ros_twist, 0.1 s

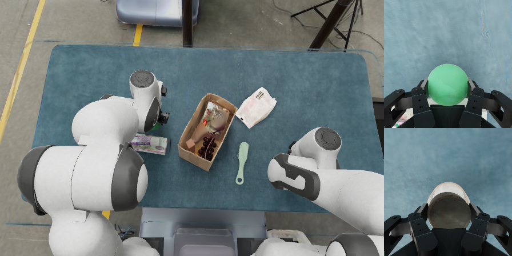R 316 -304 80, 0 0 -100, -98 18 0, 63. L 499 201 54, -1 2 -100, -20 -98 -2, 52. Camera 73 56 1139, 34 -1 -94, 0 -100 1

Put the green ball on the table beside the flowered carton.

right_twist: {linear: {x: 0.000, y: 0.000, z: 0.000}, angular: {x: 0.00, y: 0.00, z: 0.00}}
right_gripper: {position: 0.023}
left_twist: {linear: {x: 0.000, y: -0.003, z: 0.004}, angular: {x: 0.03, y: -0.01, z: 0.02}}
left_gripper: {position: 0.012}
